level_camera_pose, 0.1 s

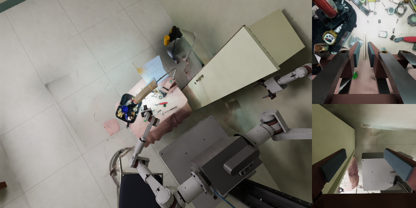R 674 1016 327, 0 100 2, 55 1 -84, 78. L -80 1382 288, -8 92 37, 97 -1 23, 17. Camera 1436, 0 97 24, 100 0 0
R668754332500600502555501416078 L480845322492592537597499523017

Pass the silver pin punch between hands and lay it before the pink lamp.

L480846322492592537597499523016
